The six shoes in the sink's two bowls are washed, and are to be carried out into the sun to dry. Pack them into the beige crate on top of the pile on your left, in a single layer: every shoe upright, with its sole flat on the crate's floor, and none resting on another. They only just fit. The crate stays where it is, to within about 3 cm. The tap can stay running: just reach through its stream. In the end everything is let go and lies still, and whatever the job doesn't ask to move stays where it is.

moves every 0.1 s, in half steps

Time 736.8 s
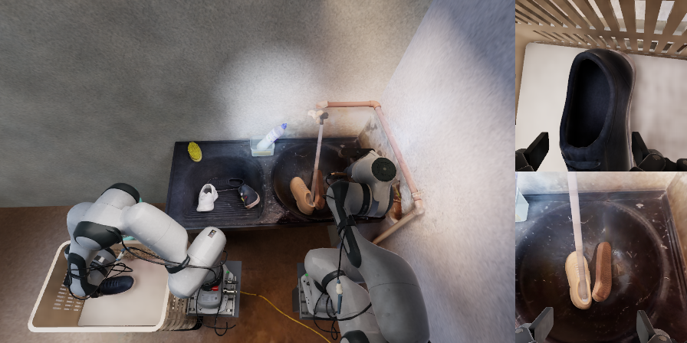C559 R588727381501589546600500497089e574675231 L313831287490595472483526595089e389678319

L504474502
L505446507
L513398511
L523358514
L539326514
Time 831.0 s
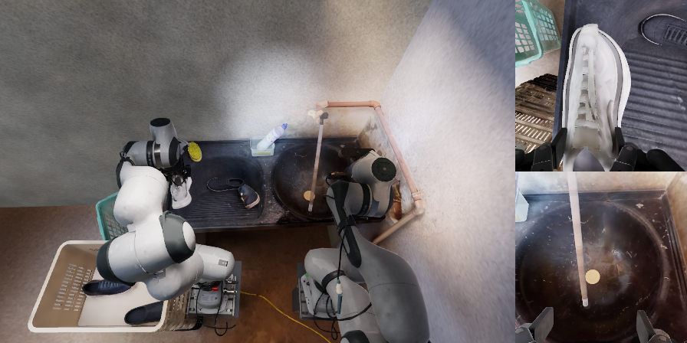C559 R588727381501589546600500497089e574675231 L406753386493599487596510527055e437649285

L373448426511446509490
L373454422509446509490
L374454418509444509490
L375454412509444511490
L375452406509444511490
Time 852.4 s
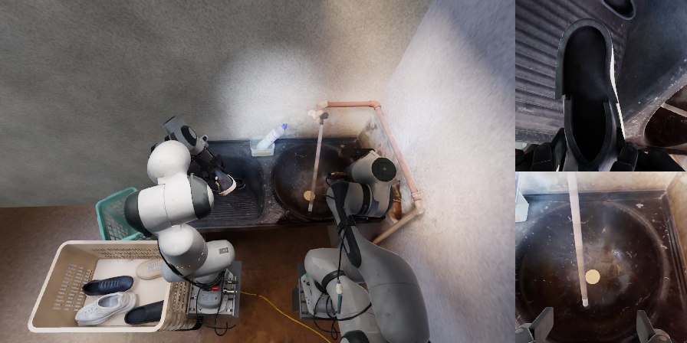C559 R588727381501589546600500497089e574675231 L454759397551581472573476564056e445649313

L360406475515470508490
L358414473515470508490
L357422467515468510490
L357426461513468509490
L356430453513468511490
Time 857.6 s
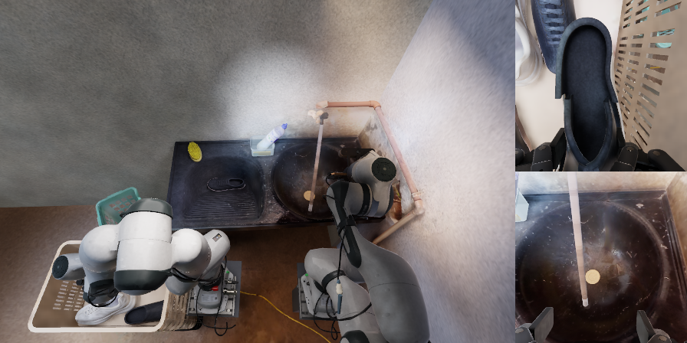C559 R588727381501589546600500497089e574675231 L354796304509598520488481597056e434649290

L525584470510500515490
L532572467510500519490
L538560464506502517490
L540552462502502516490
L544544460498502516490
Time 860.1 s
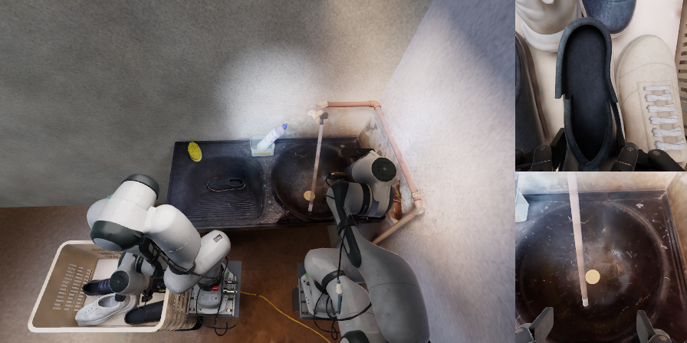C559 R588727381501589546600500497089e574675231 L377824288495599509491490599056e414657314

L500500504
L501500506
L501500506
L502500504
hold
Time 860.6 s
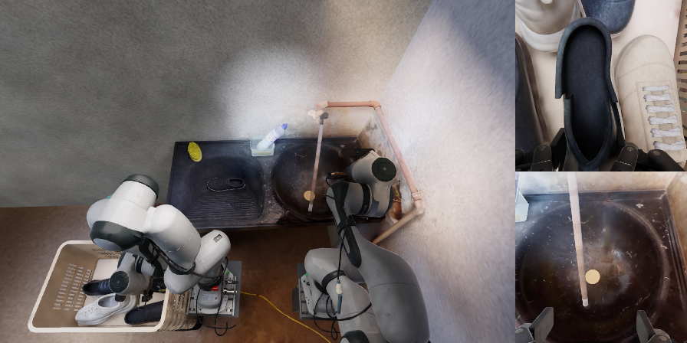C559 R588727381501589546600500497089e574675231 L376824288495599510491490599056e413657314

hold
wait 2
L504516500
L506532499498500500490
L508546497
L507556493494502497490
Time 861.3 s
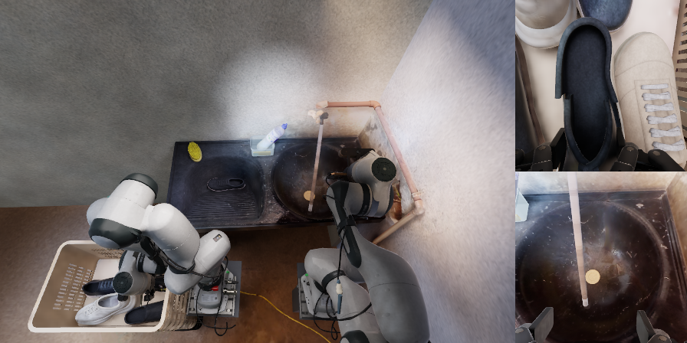C559 R588727381501589546600500497089e574675231 L378827290494599511490488599056e411659316

L505556490494502495490
L503554488494502495490
L501538486494502497490
L501524488494502497490
L501514490
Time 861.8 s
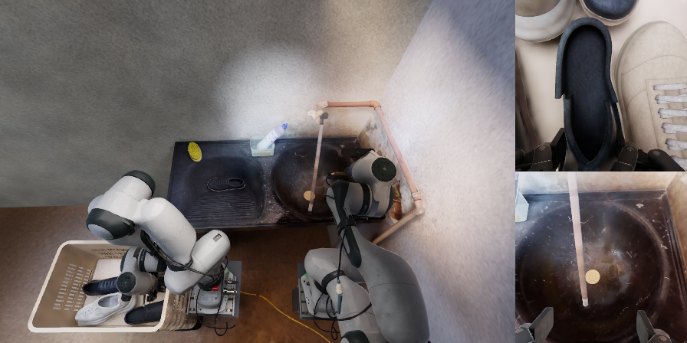C559 R588727381501589546600500497089e574675231 L378833289495599510491490599056e404666323

L501506492
L501504494
L503502494
L503502494
L502502496
hold
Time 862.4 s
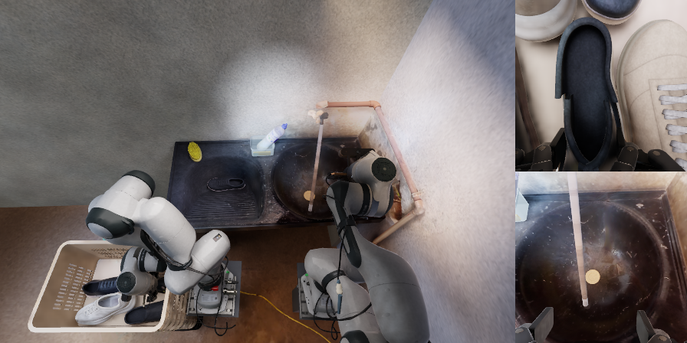C559 R588727381501589546600500497089e574675231 L378834289496599509491491599056e403667324

hold
hold
hold
hold
L500498500500500500525
L500498500500500500525
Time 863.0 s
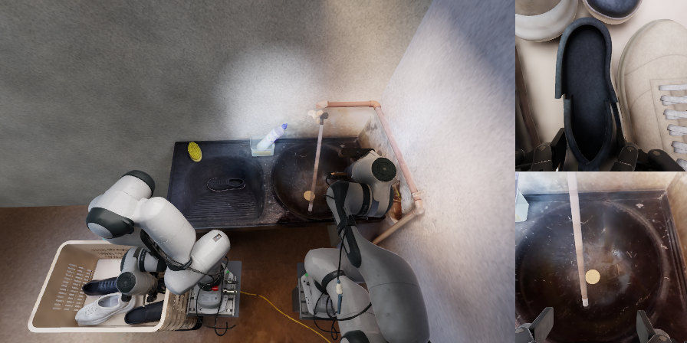C559 R588727381501589546600500497089e574675231 L378834288496600509491491599059e403667324

L500498500500500500525
L500498502500500500519
L500496502500500500510
hold
L498476502
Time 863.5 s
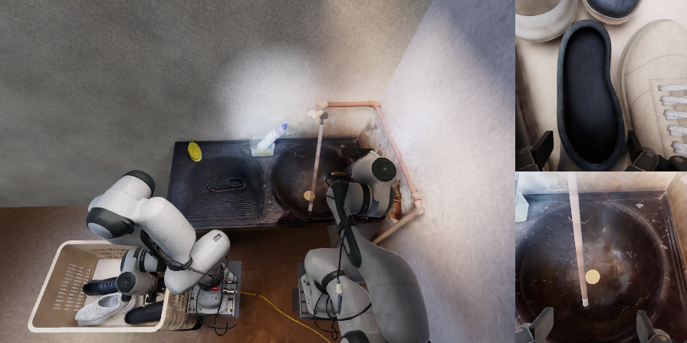C559 R588727381501589546600500497089e574675231 L378834288496600509492491599081e404667324

L494456501
L490436503
L487420507504498500500
L482410514510496501500
L478408522514496503500
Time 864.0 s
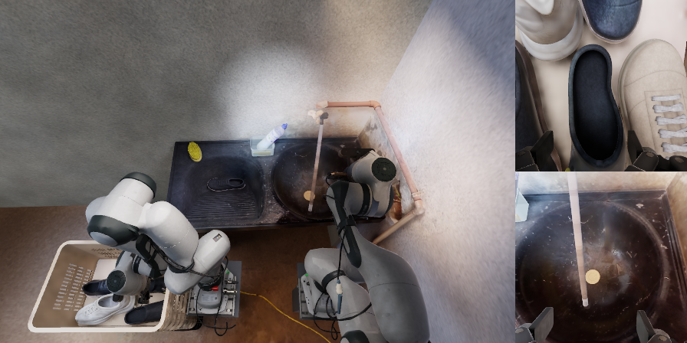C559 R588727381501589546600500497089e574675231 L373825286497600507493493599081e410660316

L467412529518496504500
L462418534520496502500
L452424537520494500500
L447430543520494498500
L443428546519496496500
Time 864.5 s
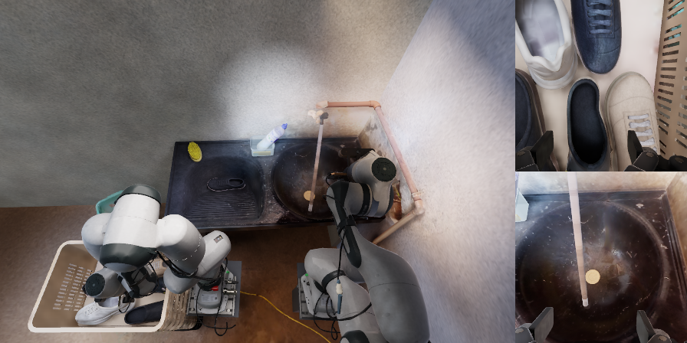C559 R588727381501589546600500497089e574675231 L362813288495599513493486599081e423652301

L435424543513496493500
L427408541505496488500
L424394538500496484500
L424366532492496483500
L427346528488496483500
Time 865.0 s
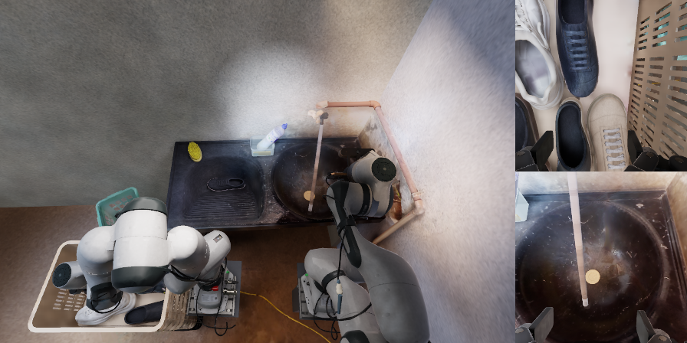C559 R588727381501589546600500497089e574675231 L346794295500599514493486599081e433649289

L450326537485496486500
L471316545485496490500
L511346584486496497500
L544378617490498503500
L575432647493498505500
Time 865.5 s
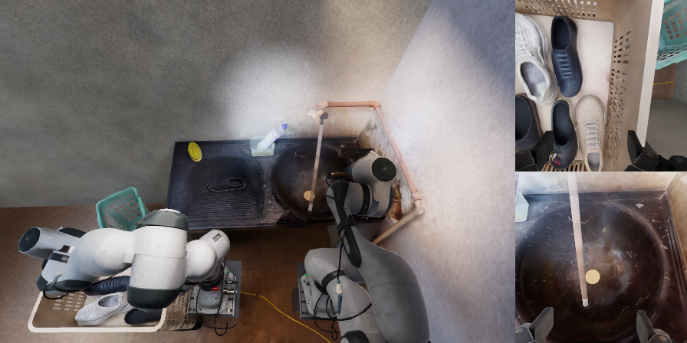C559 R588727381501589546600500497089e574675231 L339764310500600508493492599081e446649281

L596474661495500506500
L611508665500500504500
L618524663501500506500
L618532661505500509500
L622532660507500507500
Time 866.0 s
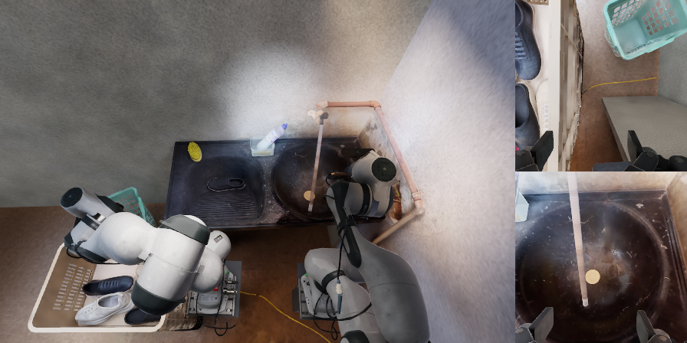C559 R588727381501589546600500497089e574675231 L356763342494599509496491599081e453649279

L628534656512498505500
L632534655514498503500
L639536649516498502500
L643538646516498500500
L648540640517500496500
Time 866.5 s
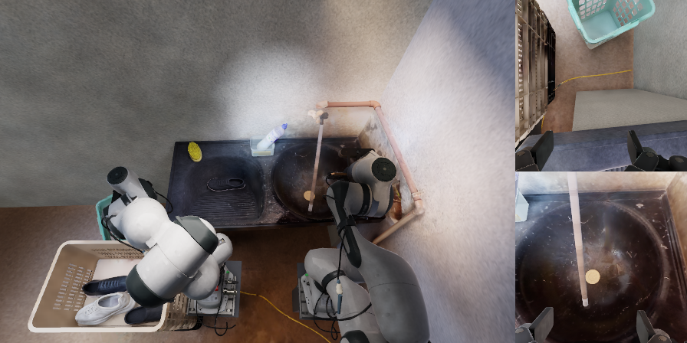C559 R588727381501589546600500497089e574675231 L378768372490598518498482598081e453649281

L651544635517500496500
L653550629515500494500
L654556625513500491500
L657568617511498489500
L657576611509498489500
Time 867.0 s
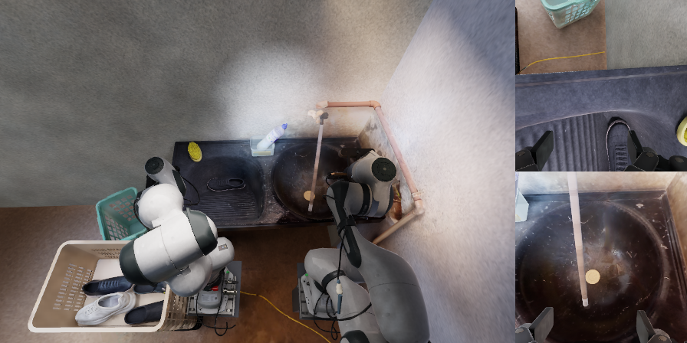C559 R588727381501589546600500497089e574675231 L403772395493595529501471596081e450648287

L654598603505498490500
L651614594501498490500
L646632588499496492500
L642644585497496494500
L636646579496496496500
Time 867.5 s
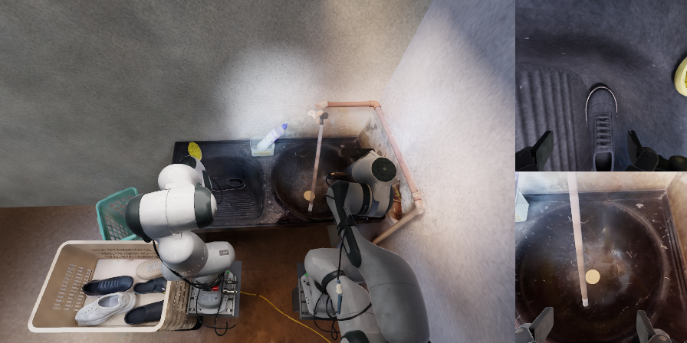C559 R588727381501589546600500497089e574675231 L430788411496594534500466594081e447648310

L631644572
L612628560
L593614550
L568590537
L549570527
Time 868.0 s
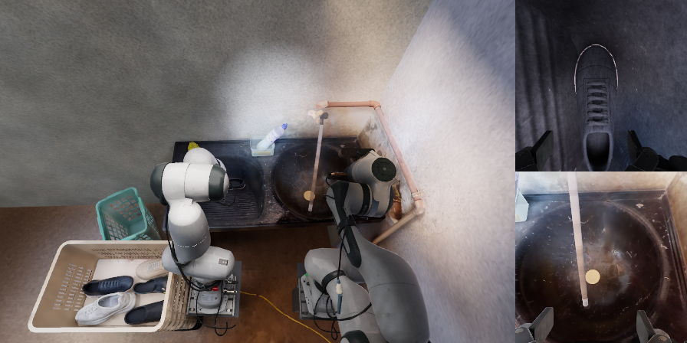C559 R588727381501589546600500497089e574675231 L453809421498594533500467594081e453658336

L526546517
L511530509
L504518504
L502514500
L504512498
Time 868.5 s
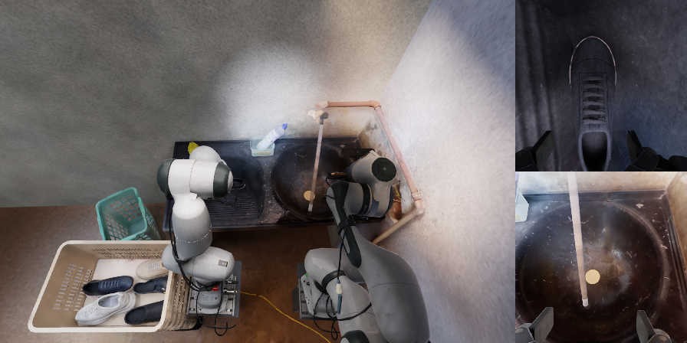C559 R588727381501589546600500497089e574675231 L454812424498594533500467594081e455661341

L504514496
L506514497
L504512498
L502508500
hold
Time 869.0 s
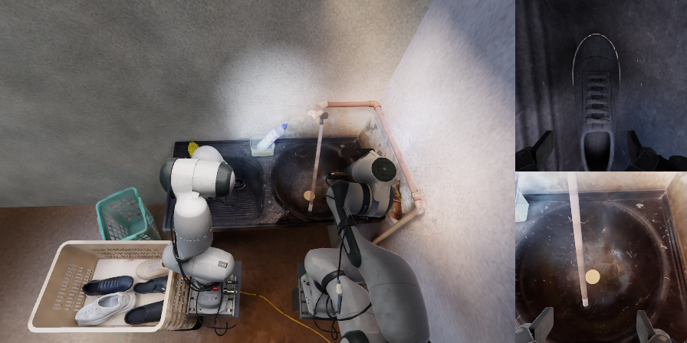C559 R588727381501589546600500497089e574675231 L455814423497595532499468595081e456662342

hold
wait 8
L497516506
L497536514
L496554522498502498500
L495568528
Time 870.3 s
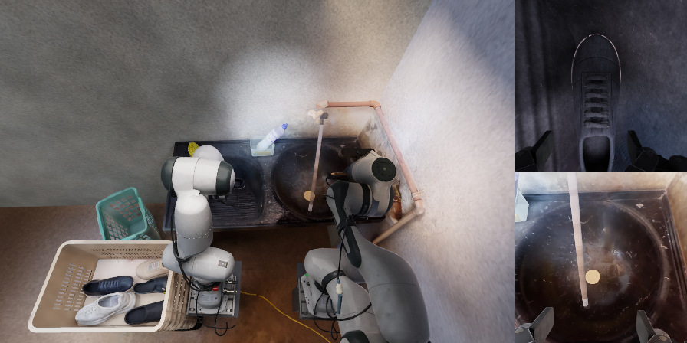C559 R588727381501589546600500497089e574675231 L455817424497595532498468595081e456664345

L495576532
L497578532
L499576530
L501572528500506500500
L501562526500506500500
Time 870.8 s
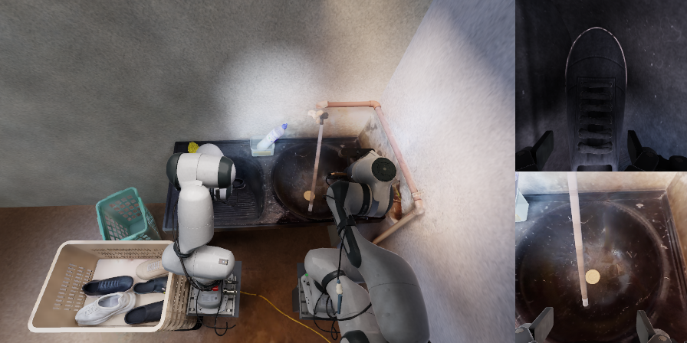C559 R588727381501589546600500497089e574675231 L454827428497595531497469595081e455672354

L501554524500506498500
L502536518500506498500
L501524514500506498500
L501514510500506500500
L501508506500506500500
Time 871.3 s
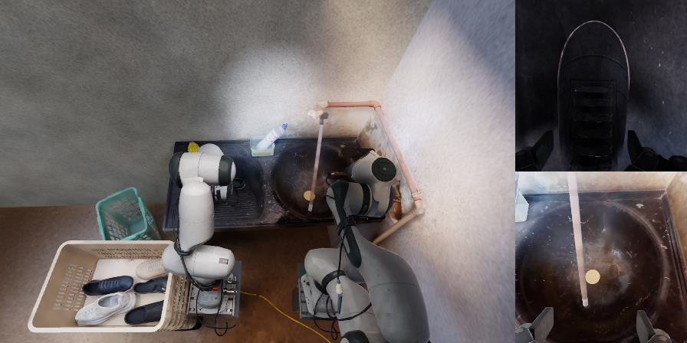C559 R588727381501589546600500497089e574675231 L454833430498595531496469595081e455677359

L504506504500508500500
L502506502500508500500
L502506502
L500506502
L500504502
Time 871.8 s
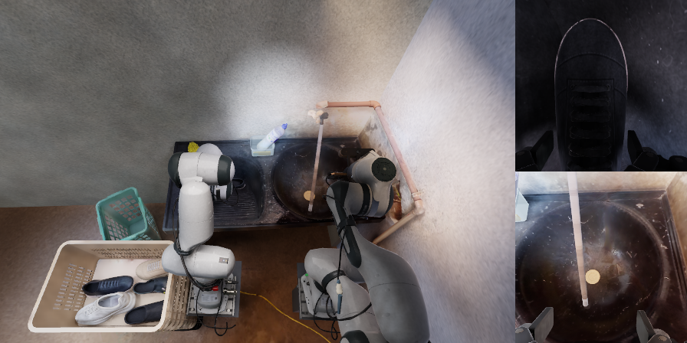C559 R588727381501589546600500497089e574675231 L454834431499595531499469595081e454678359

hold
hold
hold
hold
hold
hold
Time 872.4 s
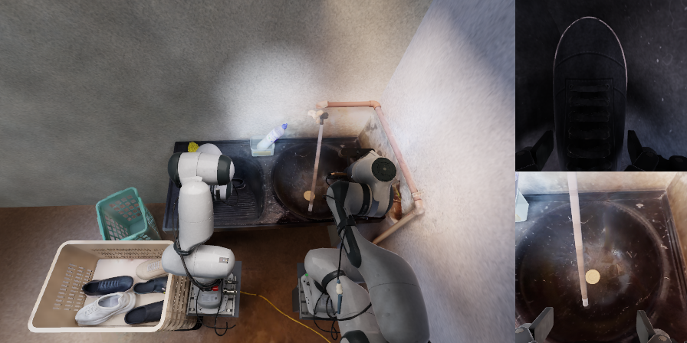C559 R588727381501589546600500497089e574675231 L454834431499595531500469595081e453678360

L500498500500498500460
L500498500500498500460
L500498500500498500460
L500500500500498500460
L500500498500498500460
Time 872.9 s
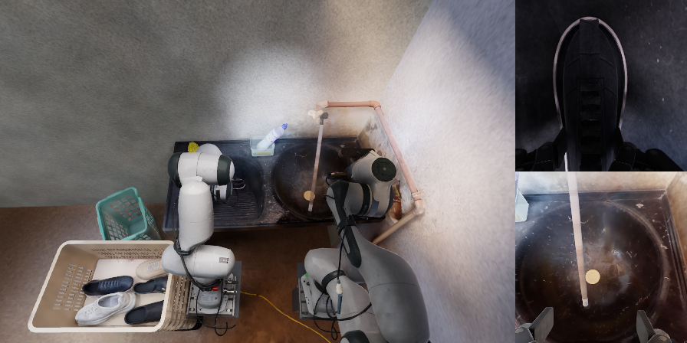C559 R588727381501589546600500497089e574675231 L454834431499595531500469595052e453678360

L500500500500498500460
L500500500500498500460
L500500500500498500460
L498488496
L499476492
L499466488
L498456484
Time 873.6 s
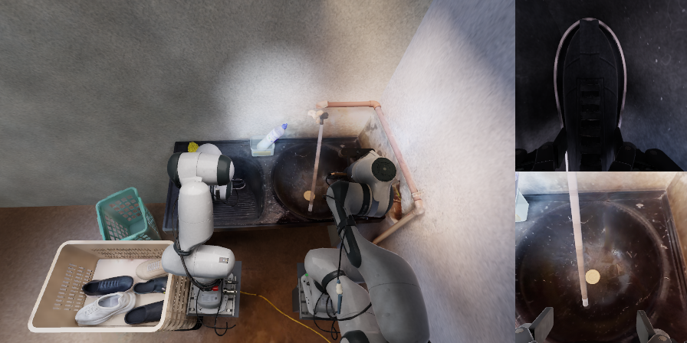C559 R588727381501589546600500497089e574675231 L454833430499595531500469595052e453677359

L498450482
L498448478
L499456476
L499464474
L499474476
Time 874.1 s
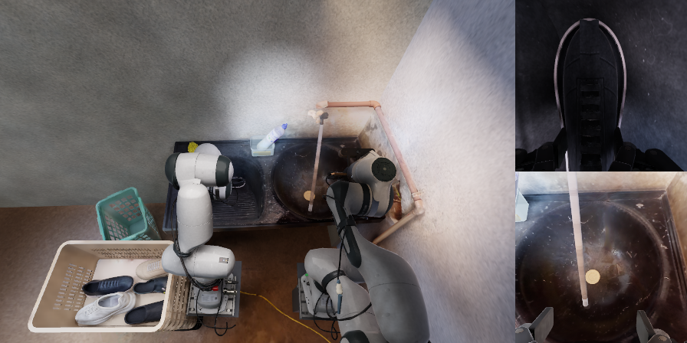C559 R588727381501589546600500497089e574675231 L454828430499594533500467594052e453674356

L499480476
L496482477
L496482479
L498482484
L499484490
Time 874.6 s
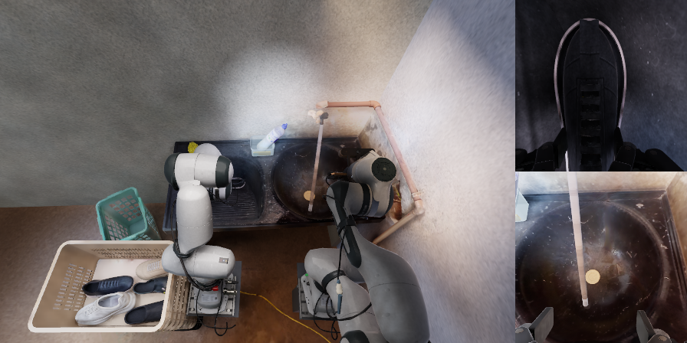C559 R588727381501589546600500497089e574675231 L454827428499595531499469595052e453672355

L501490494
L500498498
hold
L498506502
L498506504
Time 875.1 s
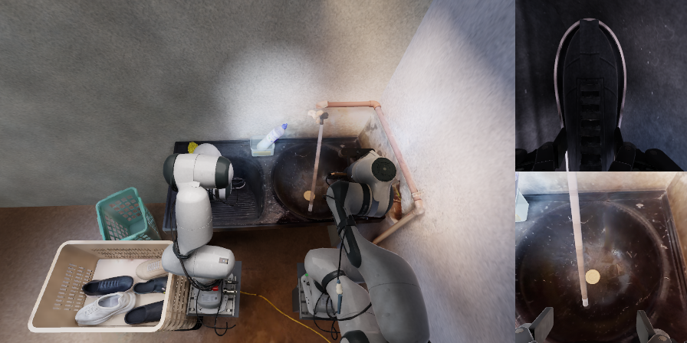C559 R588727381501589546600500497089e574675231 L454825427499595531498469595052e454670353

L500506504
L500506504
L500506504
L500506504
L500506504
L500506504
L499504506
L499502506
L499500508
L499500508
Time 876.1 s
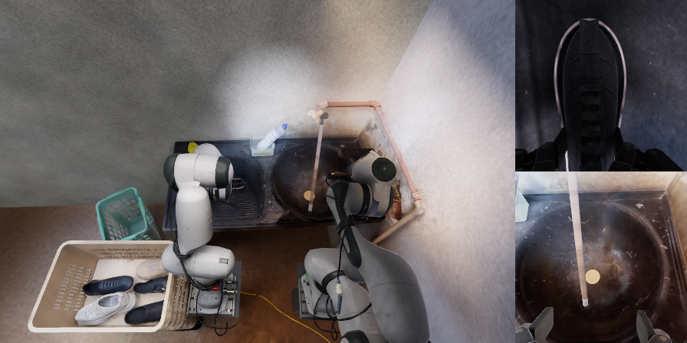C559 R588727381501589546600500497089e574675231 L454826427499595530499470595052e454671353

L499500506
hold
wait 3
L497476494
L493454487
L486420478498500500490
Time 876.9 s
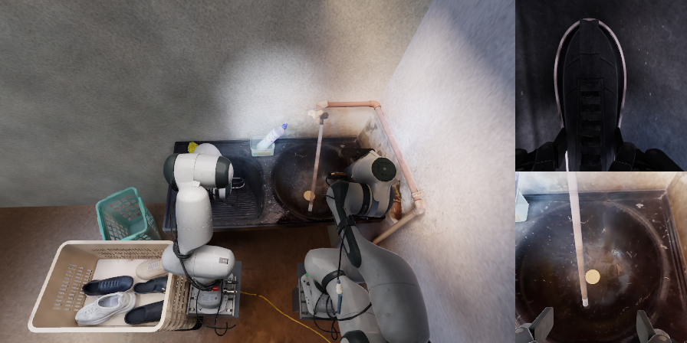C559 R588727381501589546600500497089e574675231 L454825428499595531499469595052e454671353

L481388466
L471354451492500499490
L464332440488500499490
L457316435486500499490
L455310433486500499490
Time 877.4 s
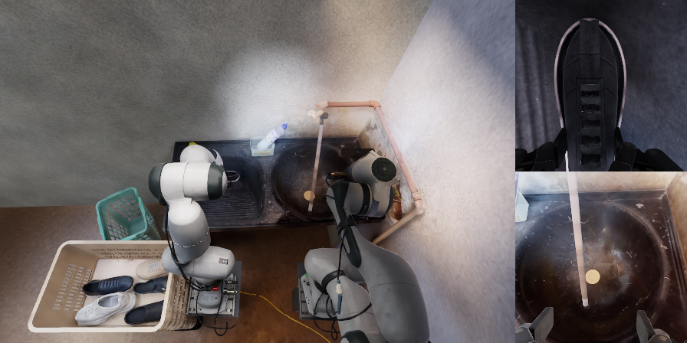C559 R588727381501589546600500497089e574675231 L446802427498596528498472596052e451657333

L447314434486502499490
L436322439486502499490
L415342449486500499490
L395356463488500499490
L372376476488500501490
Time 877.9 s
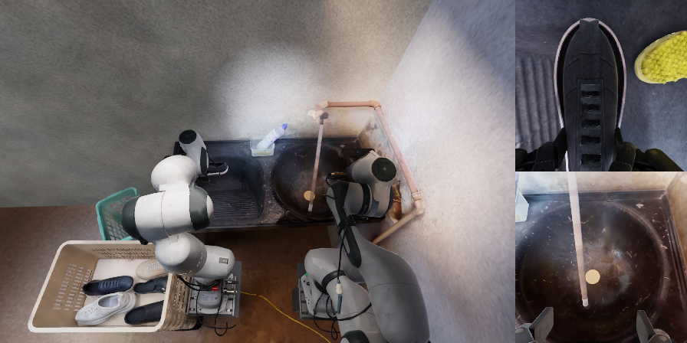C559 R588727381501589546600500497089e574675231 L432772422500597522497478597052e445648308

L359392485488500501490
L351406484488498501490
L347416484488498499490
L346422476488498499490
L346426472490498497490
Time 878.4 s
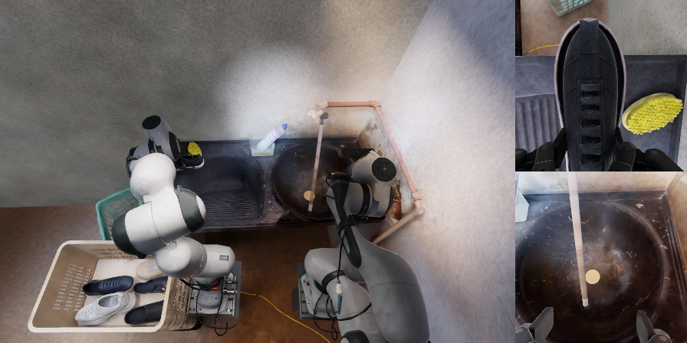C559 R588727381501589546600500497089e574675231 L403755420500598519496481598052e441648302

L349432464490498495490
L350438458491498493490
L351446448491498493490
L351450440491496493490
L356456431491496491490
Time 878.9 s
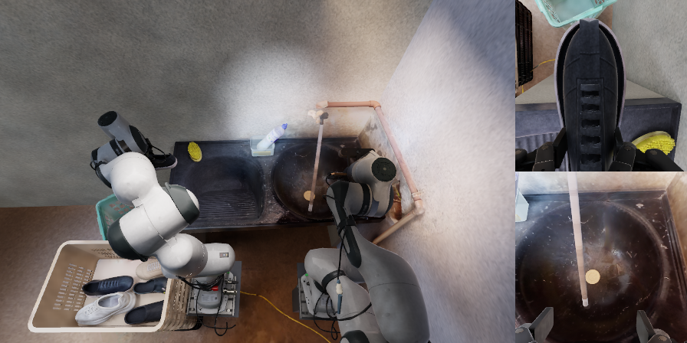C559 R588727381501589546600500497089e574675231 L374744410503599517494483598052e438648303

L359458423493496491490
L365462411493496491490
L367466404495496491490
L375470392495496489490
L379474385495498489490
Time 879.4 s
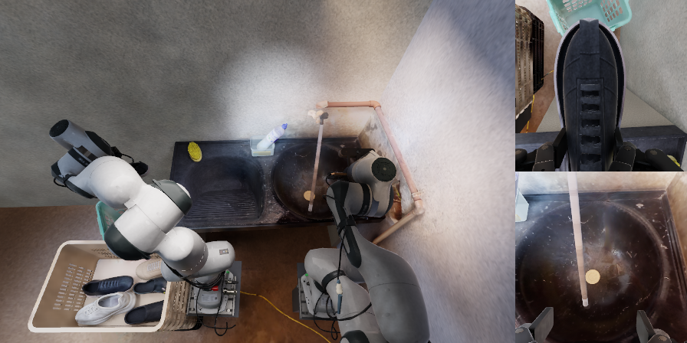C559 R588727381501589546600500497089e574675231 L350738395506598517491484598052e434649305

L388478376497498490490
L395482370497496490490
L406488363499496490490
L414492358499496490490
L425498351501496490490
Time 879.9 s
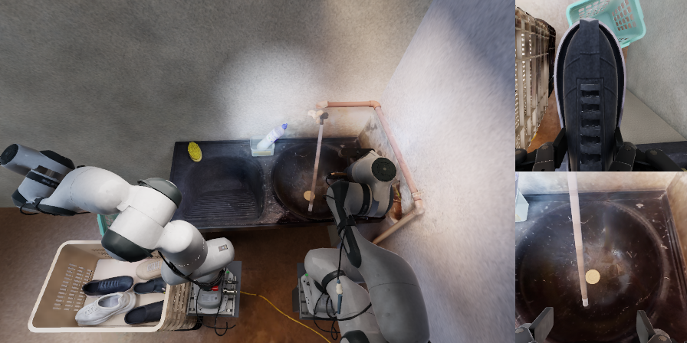C559 R588727381501589546600500497089e574675231 L328735367510598519489482598052e429650305

L434502348501496490490
L446506343503496490490
L455510340503496490490
L469516338505496490490
L477520337505496490490
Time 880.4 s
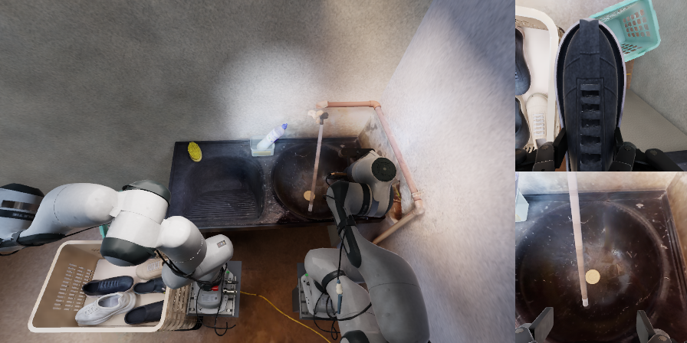C559 R588727381501589546600500497089e574675231 L317737337512596524486478597052e426651303

L491524336507494493490
L503530337507494493490
L516534349509496493490
L527538362511496491490
L532536387509496493490
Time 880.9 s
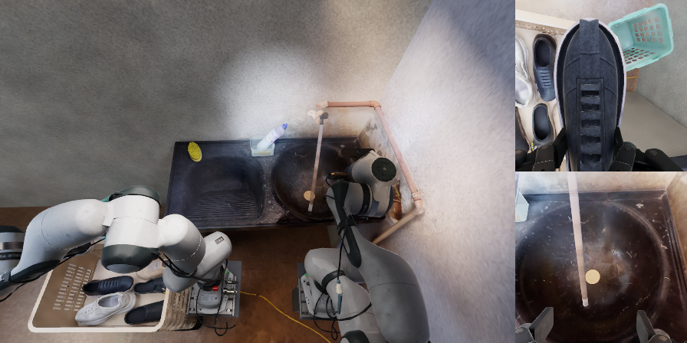C559 R588727381501589546600500497089e574675231 L315742307511595528484474595052e423651300

L534532405509496493490
L533526433507496493490
L529520451507498495490
L523514472505498494490
L519508488503498494490
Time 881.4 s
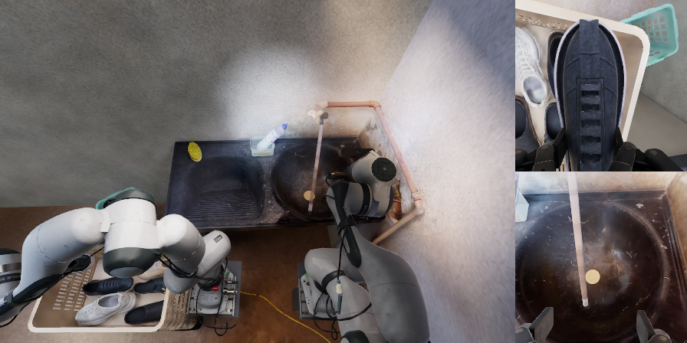C559 R588727381501589546600500497089e574675231 L318746295511594532483470594052e423651298

L516504498501498494490
L516504500501498494490
L514504499501498494490
L514502499501498494490
L514502499501498494490
L512500499
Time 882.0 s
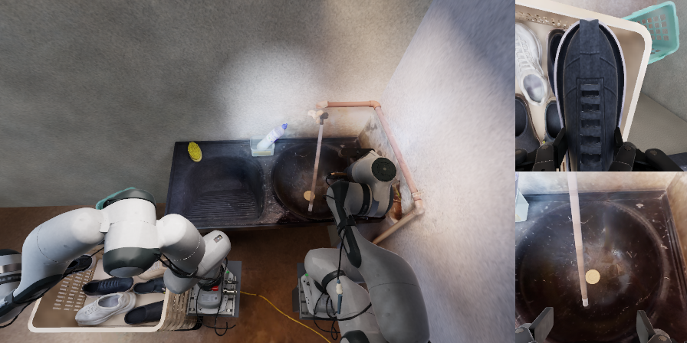C559 R588727381501589546600500497089e574675231 L319747294513594532482470594052e423651298

L508500499
L504498498
hold
hold
hold
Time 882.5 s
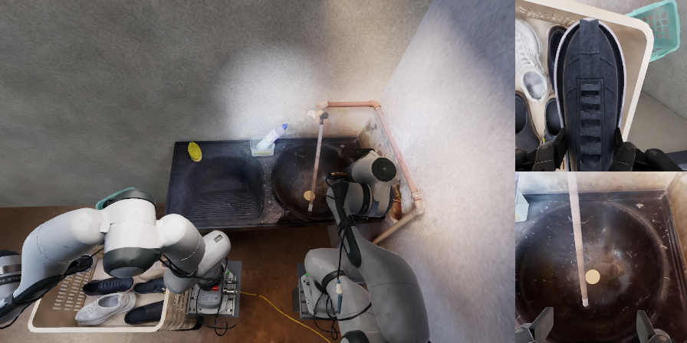C559 R588727381501589546600500497089e574675231 L320747294514594532481470594052e423651298

hold
L504526504
L507552507500500502490
L511596511498500504490
L510632515497502508490
